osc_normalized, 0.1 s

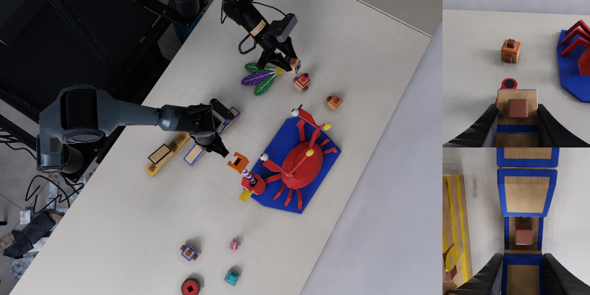R 295 -34 38, 0 2 -100, 99 -16 0, 31. L 381 281 112, 86 0 -51, 2 -100 3, 31. Camera 453 -195 964, -12 18 -98, 84 55 0

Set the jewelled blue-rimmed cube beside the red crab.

[0.000, 0.000, 0.000, 0.000, 0.000, 0.000, 1.00, 0.019, -0.038, -0.013, 0.015, -0.014, -0.049, 1.00]
